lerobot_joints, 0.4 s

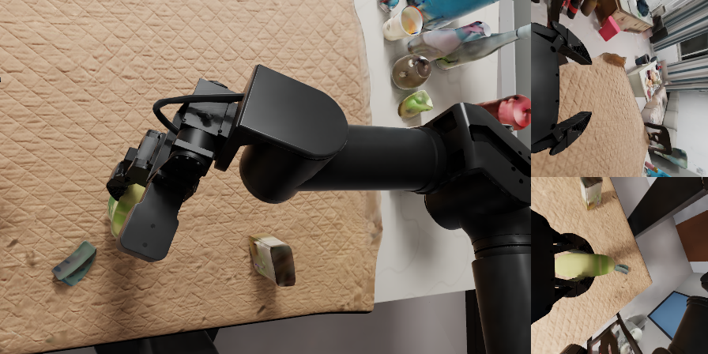R joints -73 -10 90 -100 -4 22 78, 257 139 232, -36 18 -91, 42 91 1, 46. L joints 10 23 19 -108 0 37 -40, 477 389 159, 77 -26 -59, -37 -92 -8, 105. Camera 304 187 851, -2 -38 -93, 1 -93 38
{"right_j1.pos": -72.5, "right_j2.pos": -10.2, "right_j3.pos": 90.1, "right_j4.pos": -99.8, "right_j5.pos": -3.9, "right_j6.pos": 21.9, "right_j7.pos": 78.2, "right_grip.pos": 44, "left_j1.pos": 9.7, "left_j2.pos": 23.3, "left_j3.pos": 18.7, "left_j4.pos": -107.8, "left_j5.pos": -0.1, "left_j6.pos": 36.5, "left_j7.pos": -40.4, "left_grip.pos": 100}

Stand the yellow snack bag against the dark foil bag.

{"right_j1.pos": -69.6, "right_j2.pos": -22.9, "right_j3.pos": 86.1, "right_j4.pos": -121.3, "right_j5.pos": -5.2, "right_j6.pos": 43.0, "right_j7.pos": 70.8, "right_grip.pos": 1, "left_j1.pos": 9.7, "left_j2.pos": 23.3, "left_j3.pos": 18.7, "left_j4.pos": -107.8, "left_j5.pos": -0.1, "left_j6.pos": 36.5, "left_j7.pos": -40.4, "left_grip.pos": 100}
